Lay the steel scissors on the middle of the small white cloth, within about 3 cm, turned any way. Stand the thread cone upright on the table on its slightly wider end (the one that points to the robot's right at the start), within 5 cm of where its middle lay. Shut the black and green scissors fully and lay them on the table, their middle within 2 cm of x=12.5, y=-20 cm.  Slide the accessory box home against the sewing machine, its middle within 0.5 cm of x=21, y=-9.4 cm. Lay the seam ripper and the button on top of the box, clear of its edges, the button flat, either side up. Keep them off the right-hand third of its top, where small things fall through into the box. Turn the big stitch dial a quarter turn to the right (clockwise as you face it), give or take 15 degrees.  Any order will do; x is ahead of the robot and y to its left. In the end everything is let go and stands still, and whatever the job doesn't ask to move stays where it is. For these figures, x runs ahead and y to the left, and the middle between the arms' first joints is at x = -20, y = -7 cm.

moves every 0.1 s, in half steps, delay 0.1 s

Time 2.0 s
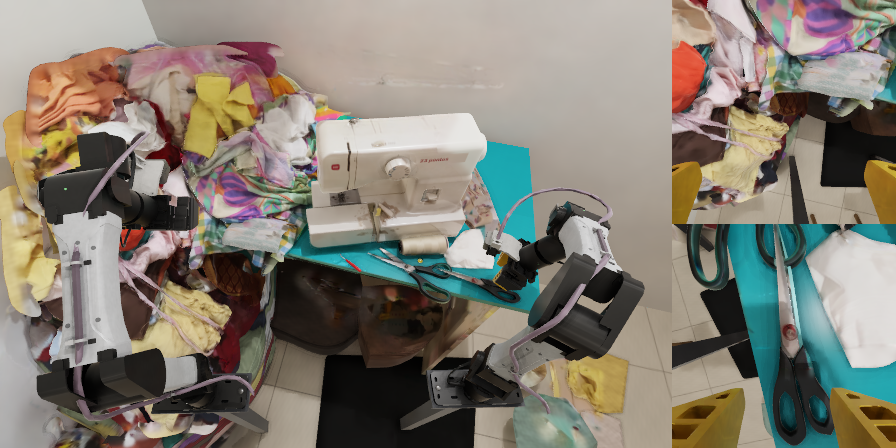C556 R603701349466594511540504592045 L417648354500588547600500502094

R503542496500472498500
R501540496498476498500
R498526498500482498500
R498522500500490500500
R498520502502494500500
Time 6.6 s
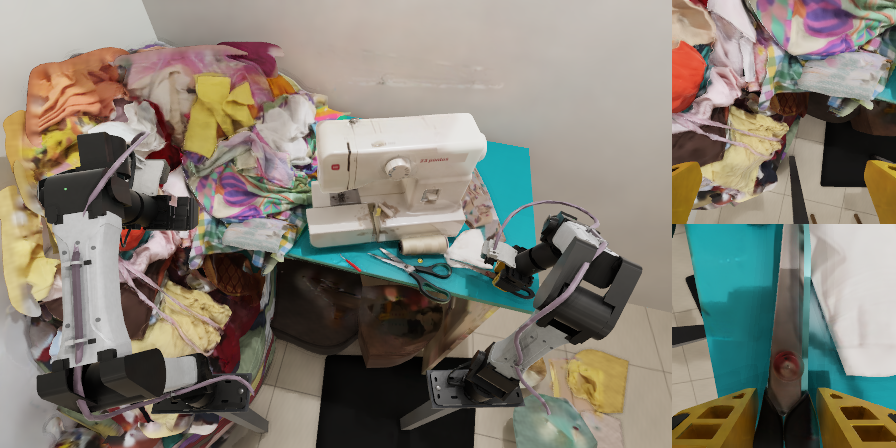C556 R610712353470594513540500592032 L417648354500588547600500502094

R550476548511548506490
R537478544511550506490
R524476537511552508490
R505476540510552510490
R491476539510552510490
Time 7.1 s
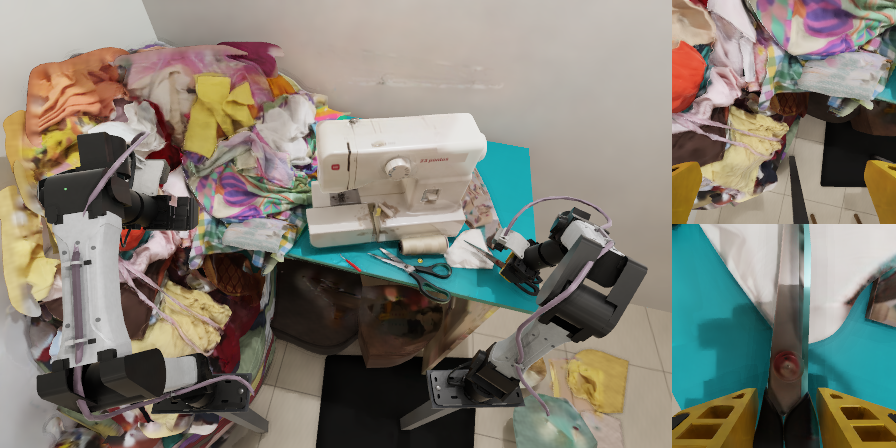C556 R616712360475593525565497576032 L417648354500588547600500502094

R475474536510552512490
R463468536510552510490
R456464537512554510490
R453464534512556510490
R454468530508556510490
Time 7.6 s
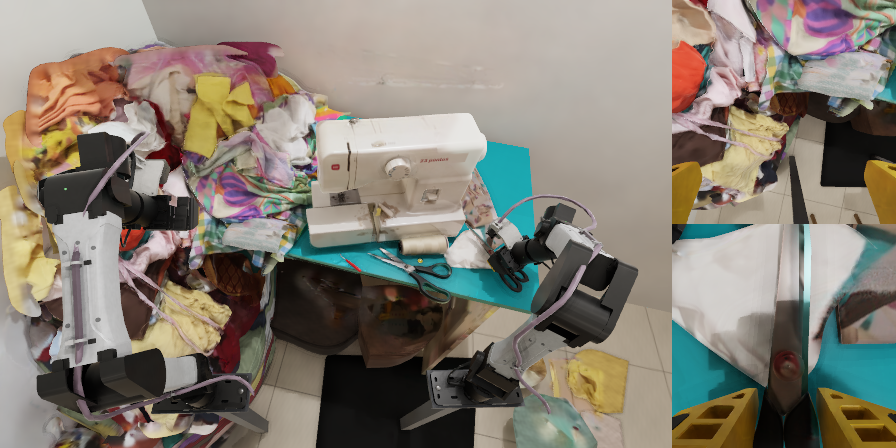C556 R609712367480591537585497553032 L417648354500588547600500502094

R456470526507558507490
R460474527507558505490
R467476526507556505490
R482476519507546503490
R497488514506534503490
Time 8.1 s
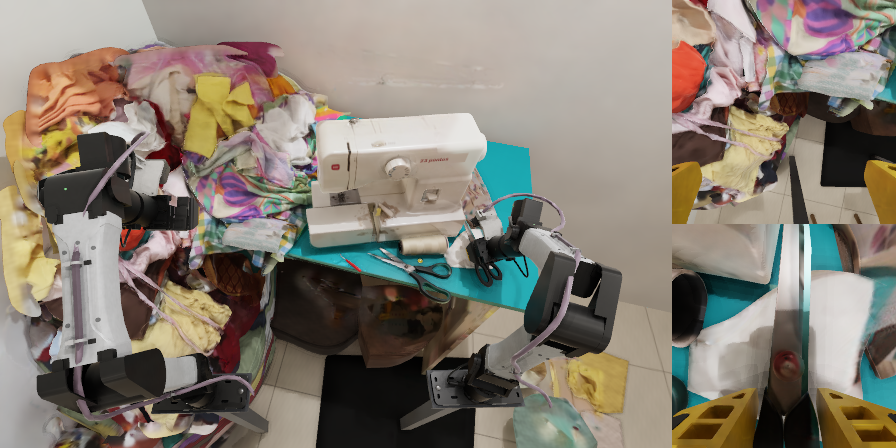C556 R598712372488590543597500526032 L417648354500588547600500502094

R508494512504522499490
R508498512504514499490
R506502509502508498490
R505508507
R503508507
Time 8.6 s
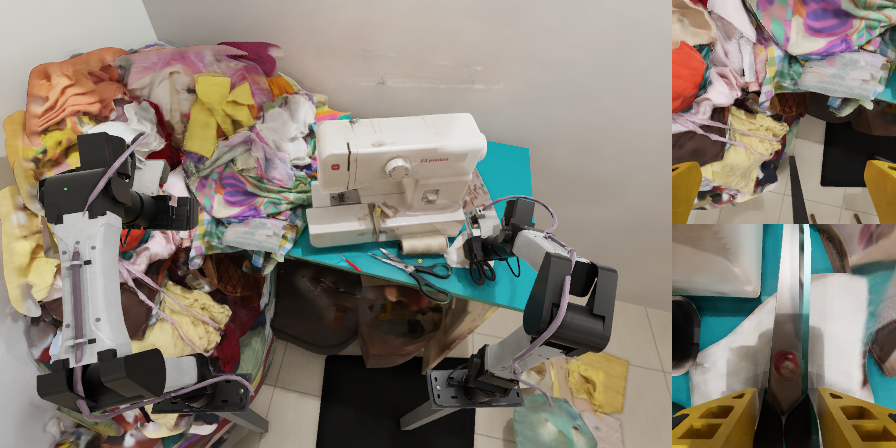C556 R598713373491589544599501517032 L417648354500588547600500502094

R503508507
R504508509
R505504507
R505500505
R504500503
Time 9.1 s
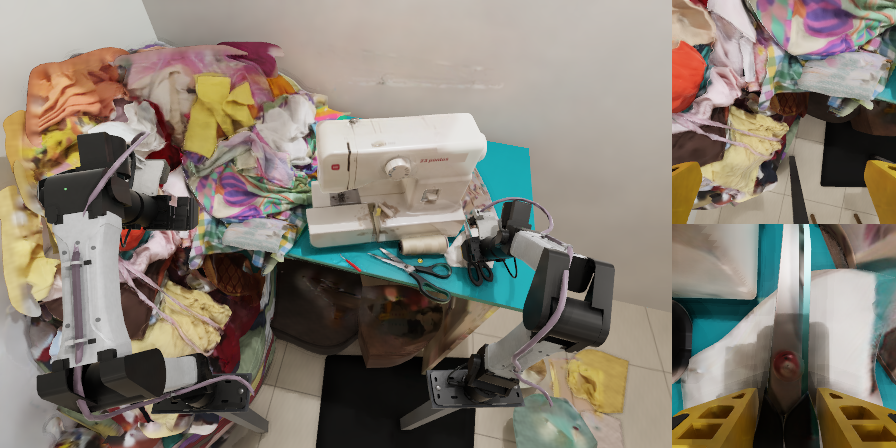C556 R598715374491589545599501516032 L417648354500588547600500502094

R504500503
R504500503
R504500503
R504500503
R504500501
hold
hold
R502500500500500500514
R502500500500500500513
R502500500500500500511
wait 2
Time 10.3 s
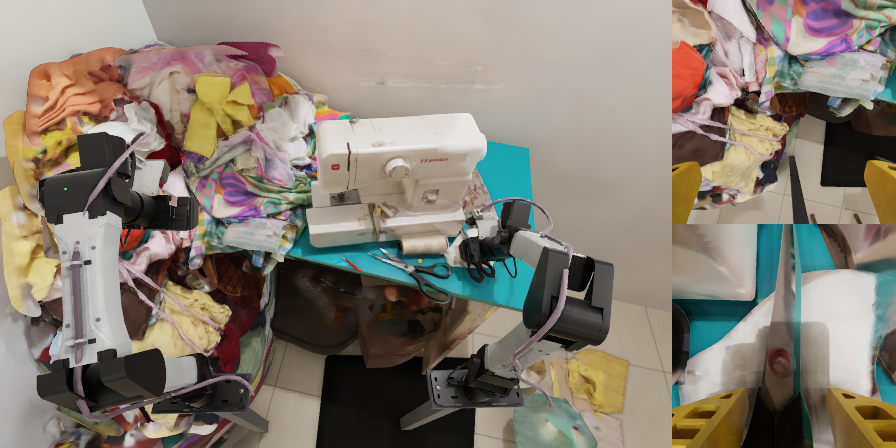C556 R598715374492589545599501516044 L417648354500588547600500502094

hold
R511468504507502497500
R519438510511504496500
R504416499513500496500
R494396499517496495500
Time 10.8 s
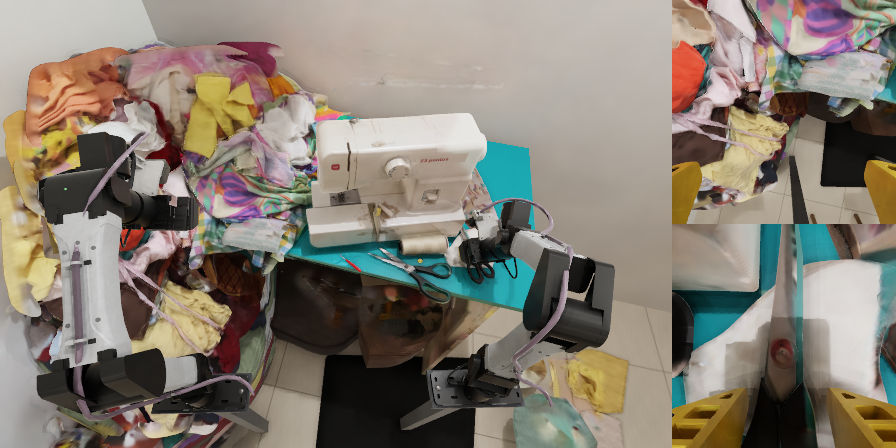C556 R598713372492590543599502516044 L417648354500588547600500502094

R466418496517488497500
R442452495514482499500
R421480487510478502500
R434496481504482503500
R434496481505484505493
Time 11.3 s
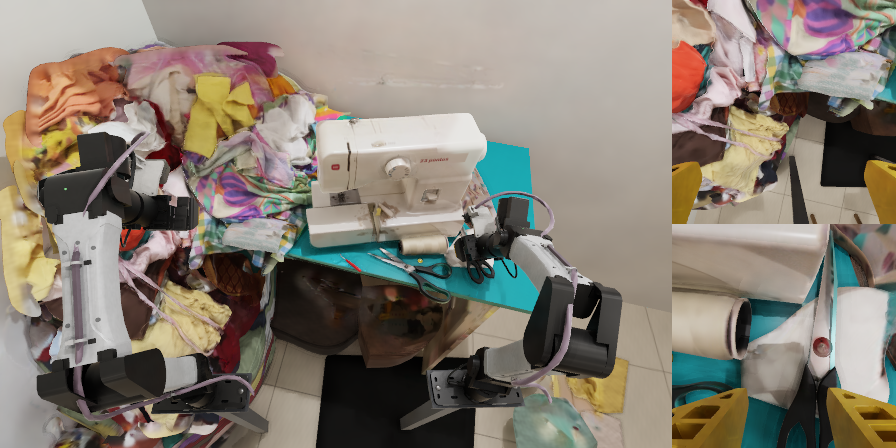C556 R588705369488588547596499526044 L417648354500588547600500502094

R428494484507482505493
R412494481509480508500
R437490488507486507500
R437490488507486507500
R427488488509484508500
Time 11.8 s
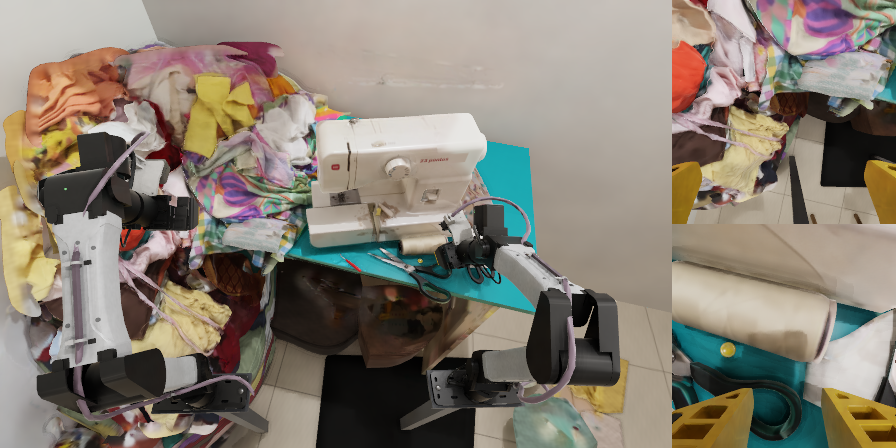C556 R575706367481586547593500538037 L417648354500588547600500502094

R410488483509480508500
R437488486507488507500
R441492487505488507493
R433498487505486505493
R417502484505480505500
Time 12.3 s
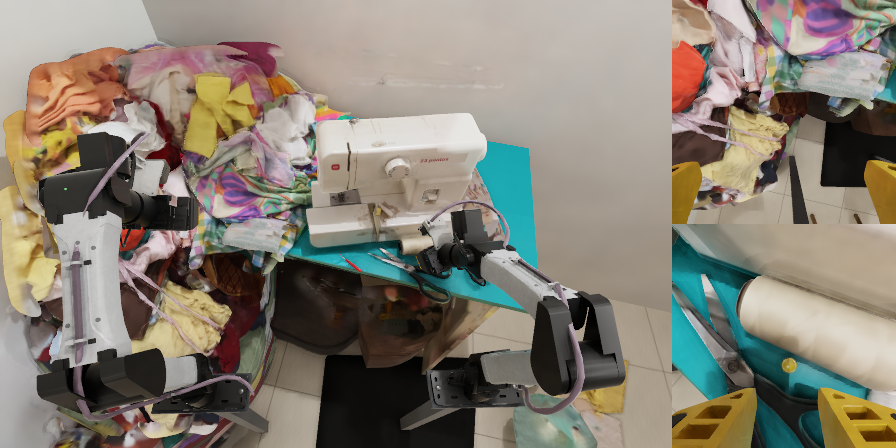C556 R560706365472584547586501551031 L417648354500588547600500502094

R444502485501488504500
R446504484501490504500
R436504486501486504500
R418506480501482504500
R446506486500488502500
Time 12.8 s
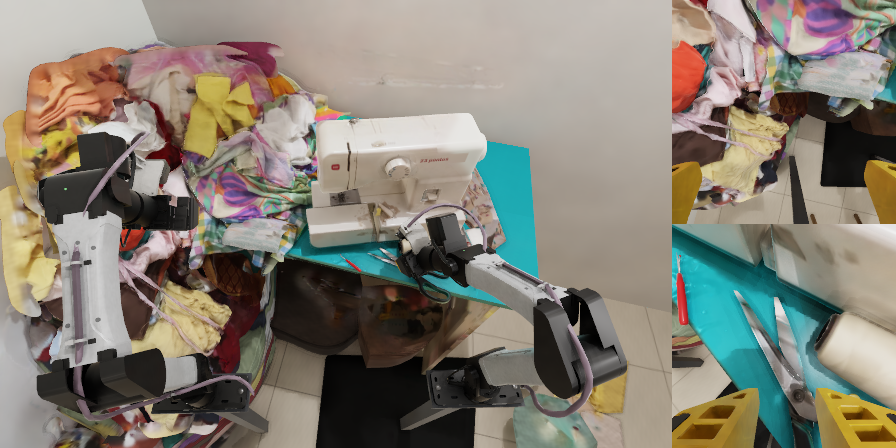C556 R544707362463581545578501563031 L417648354500588547600500502094

R444496494504490503493
R435488500507488505493
R417484499509484506500
R434480504509488506500
R435478512509490506500
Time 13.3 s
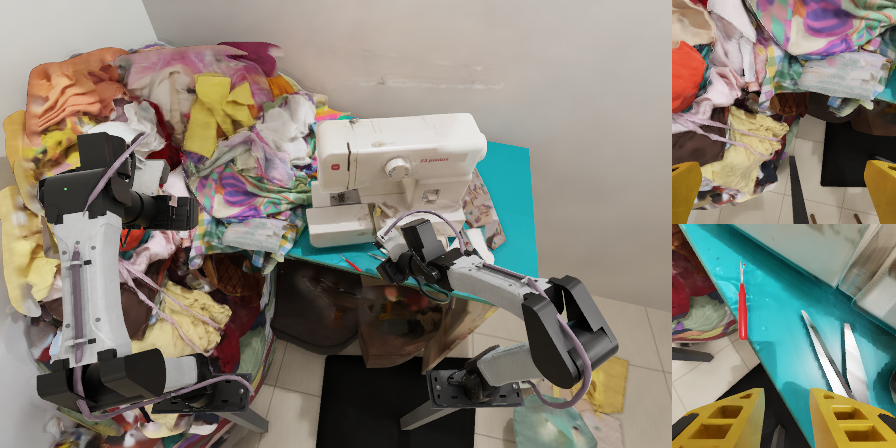C556 R531708358456580542570501572024 L417648354500588547600500502094

R436480514509490506500
R435484512509490506500
R447484510507492505500
R465492514505498505500
R477500516503500505500
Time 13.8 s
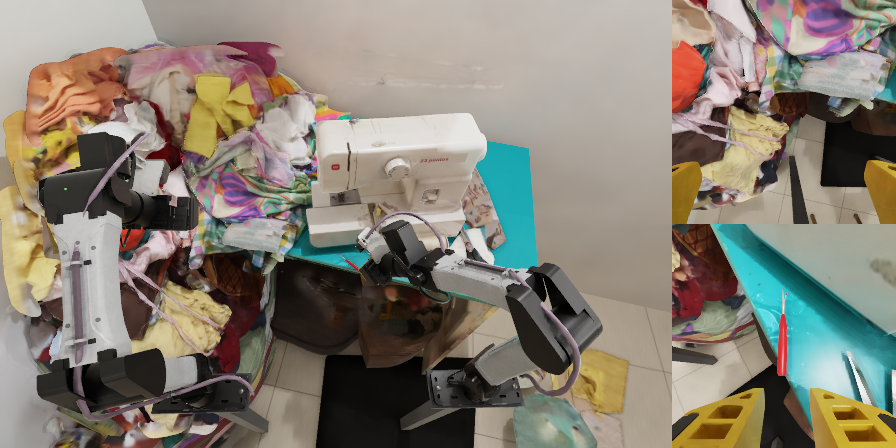C556 R522709359452578541564500576024 L417648354500588547600500502094

R481504513
R484504509500502502500
R486504508
R486504510
R486504510502500500500
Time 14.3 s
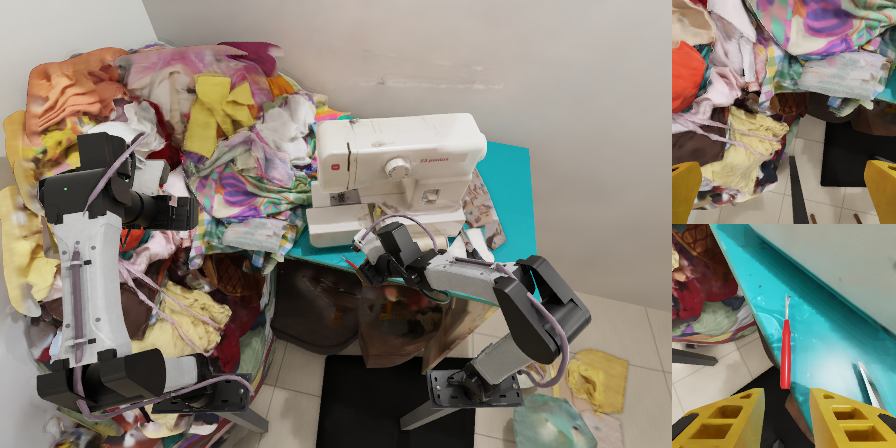C556 R520712360452578541565500576024 L417648354500588547600500502094

R489506506
R489498506
R490492508
R491490506
R491490506
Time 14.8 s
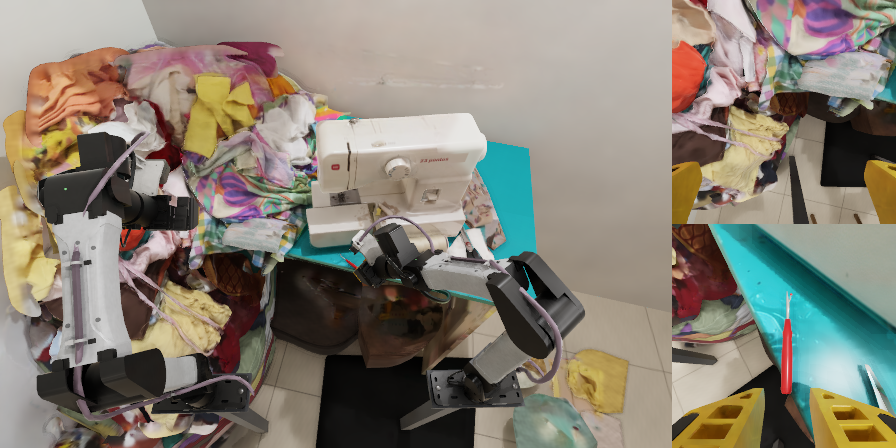C556 R520714360453579540565500576024 L417648354500588547600500502094

R490490508
R491490506
R493490507
R493490507
R495490507
R497494506
hold
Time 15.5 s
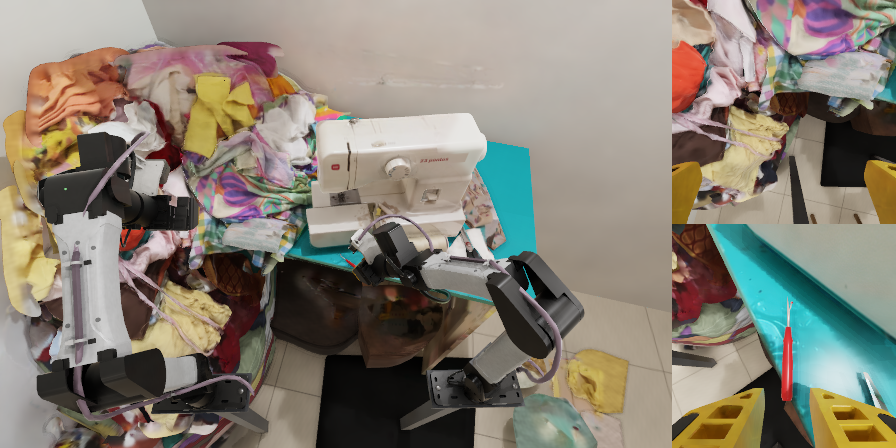C556 R519713361452578541565500576024 L417648354500588547600500502094

hold
hold
R493514507
R486522512
R483528513
R491520506
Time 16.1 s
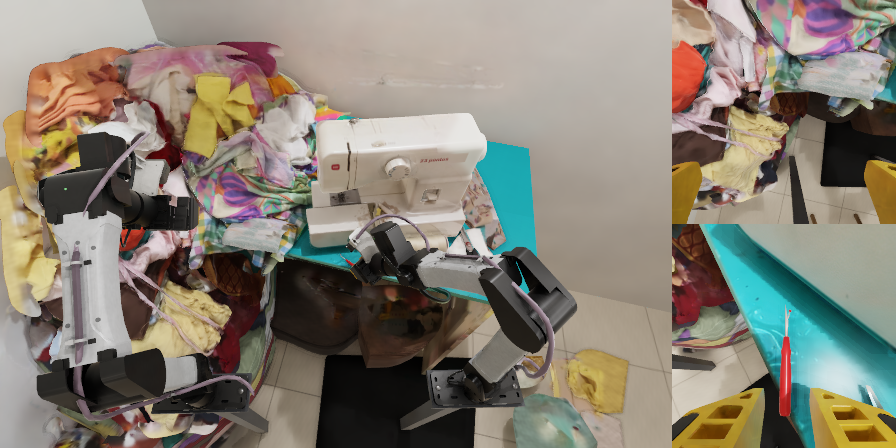C556 R517716362452578541565500576024 L417648354500588547600500502094

R491514506
R491512506
R491514506
R493514507
R495510505
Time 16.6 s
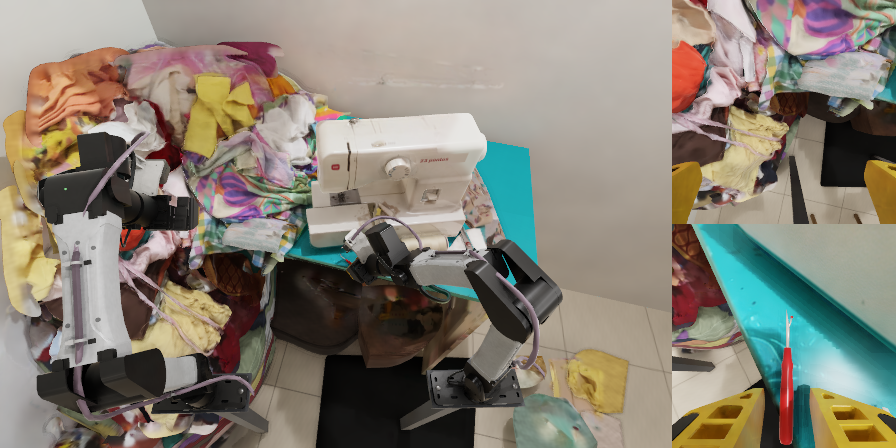C556 R515719364452578541565500576024 L417648354500588547600500502094

R493508505
R493510505
R493510503
R498506502
hold
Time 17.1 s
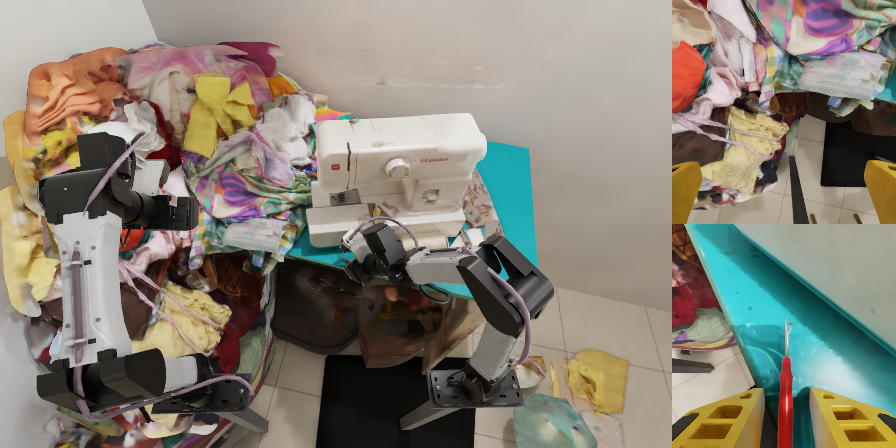C556 R514720365452578541565500576024 L417648354500588547600500502094

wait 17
R500502498498500500490
R500502498498500500490
hold
hold
hold
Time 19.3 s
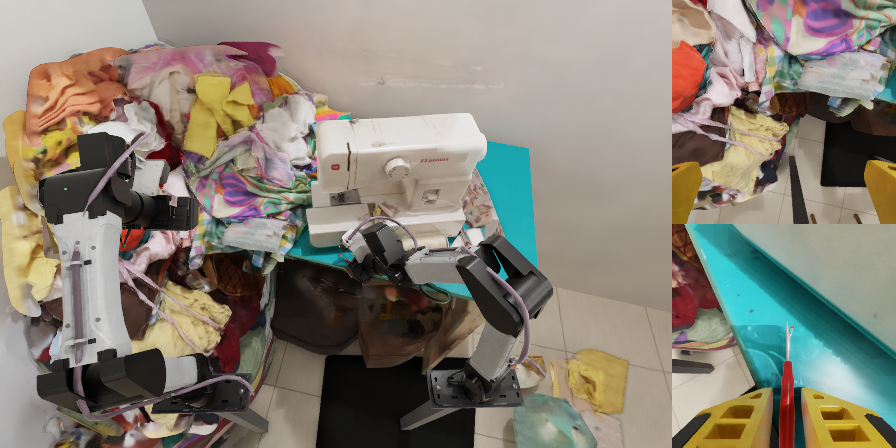C556 R513720365452578541565500576015 L417648354500588547600500502094

hold
R502502498500502500494
R502502498500502500494
hold
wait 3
R502502498500500500491
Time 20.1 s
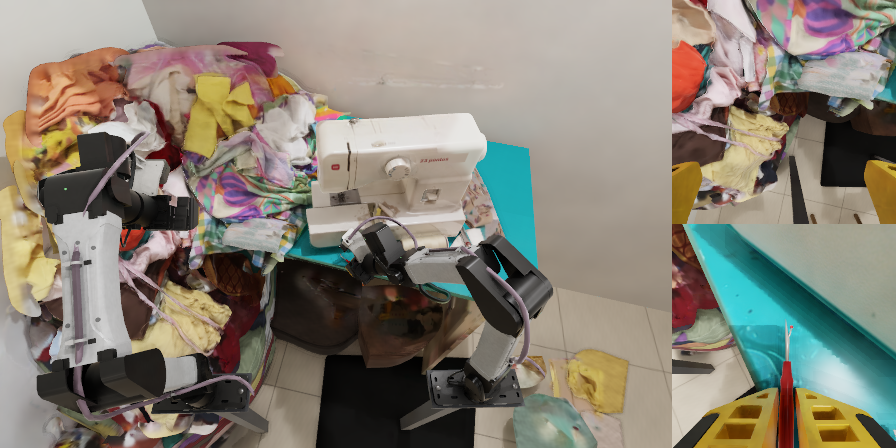C556 R513720365452578541565500576008 L417648354500588547600500502094

R502502498500500500491
R500502498500500500495
R500502498500498500495
R500502498500500500495
R519488485
R540474473498500498495
R522434480509490496495
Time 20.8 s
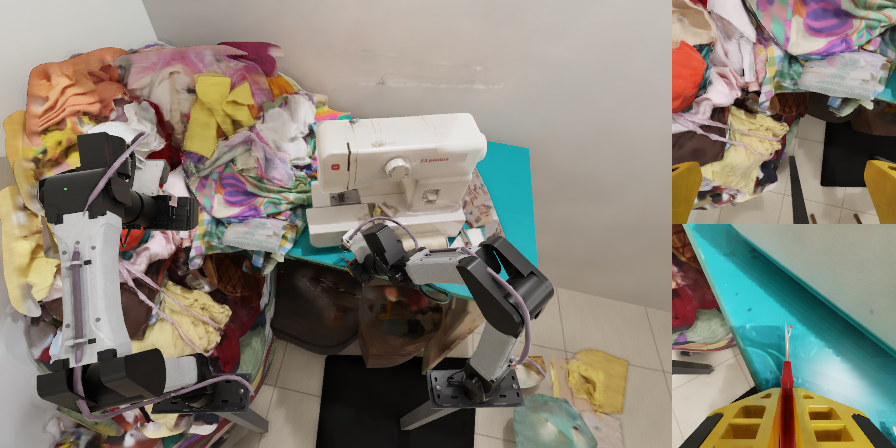C556 R516720363453579540565500576005 L417648354500588547600500502094

R488394498525480497495
R468370520539472497495
R460358529545468496495
R461364533548464493495
R465372534547464490495
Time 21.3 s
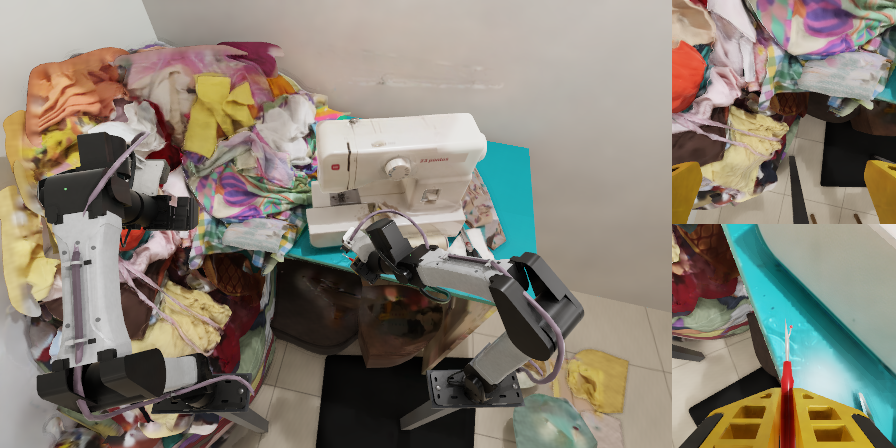C556 R514705362452577543554487583005 L417648354500588547600500502094

R471394547545464488495
R474408560543466486495
R476420575543466486495
R474436583542464483495
R477454589540464481495
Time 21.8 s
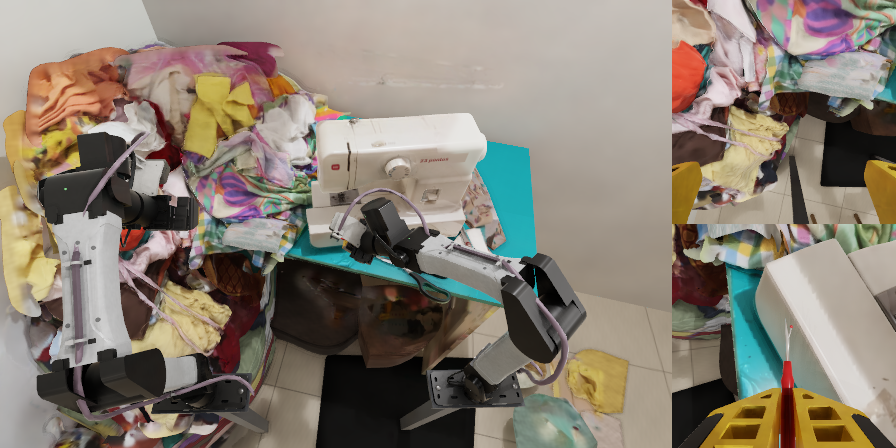C556 R509693371449570550533463587005 L417648354500588547600500502094

R475458587537464485495
R479458567530470489495
R475466554525476495495
R473472548521480498495
R474478542516484501495
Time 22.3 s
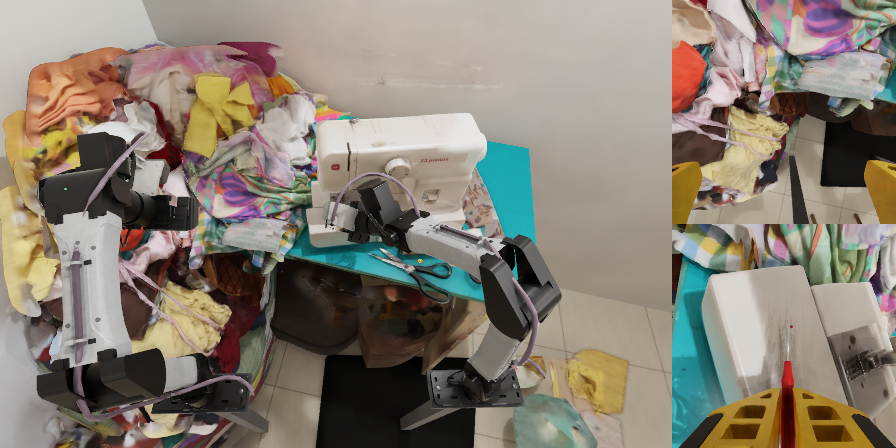C556 R505692383449568553516448584005 L417648354500588547600500502094

R476484532512486502495
R477482526509490504495
R475480524509492506495
R476478520509492506495
R476478518507492505495
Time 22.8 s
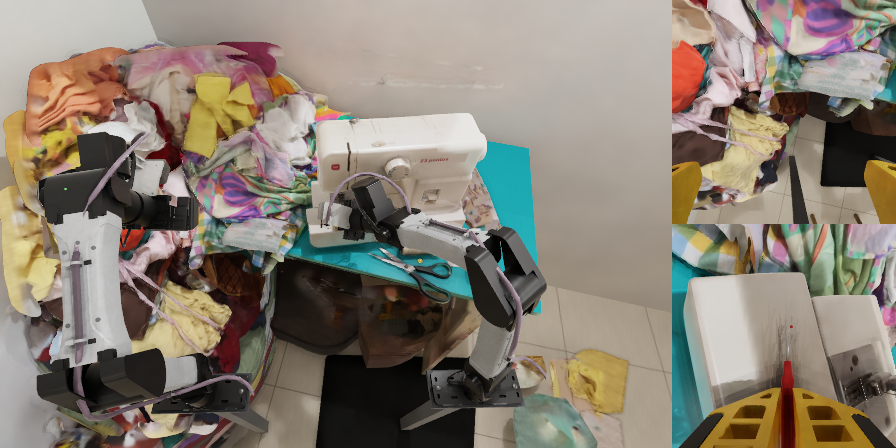C556 R503695386448567552513445583005 L417648354500588547600500502094

R481476517507494505495
R481482517505494505495
R481486517505494505495
R483488517505494505495
R486488512503494505495
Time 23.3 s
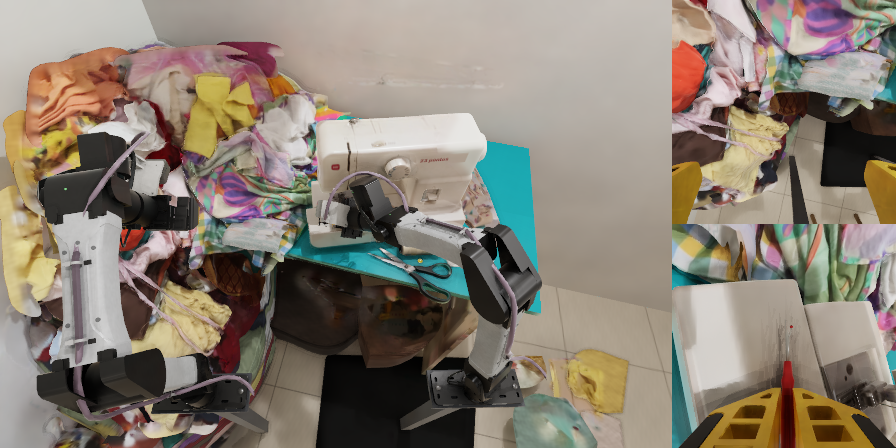C556 R501695388447566553513444582005 L417648354500588547600500502094

R488488508501494504495
R488488508502494502495
R488488508504494503495
R488488508504494503495
R491488504
R493490505
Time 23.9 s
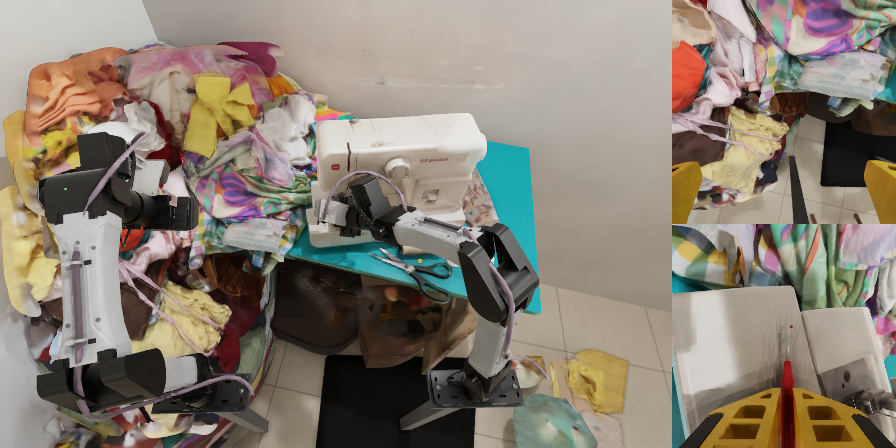C556 R500695389446565553512444582005 L417648354500588547600500502094

R495488503
R497490504
R500490502
R500494502
R500494502
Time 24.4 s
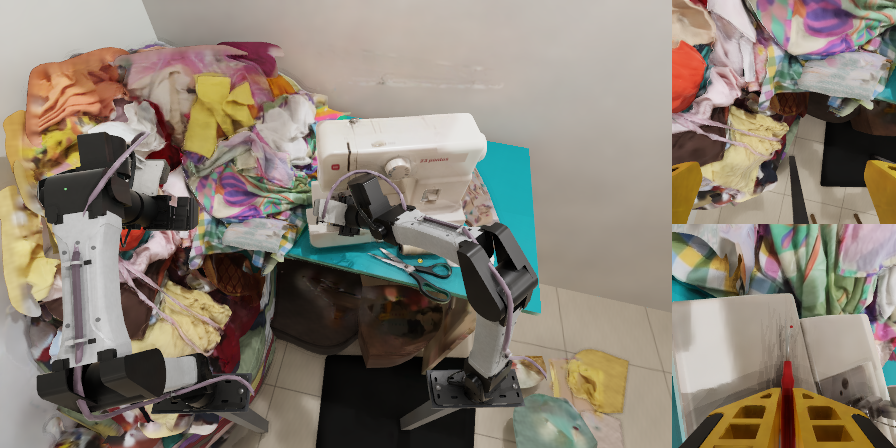C556 R499694389445565552511443582005 L417648354500588547600500502094

R500494502
R500494502
R500496500
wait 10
R502498500500502500514
R502498500500502500512
R502498500500502500508
hold
hold
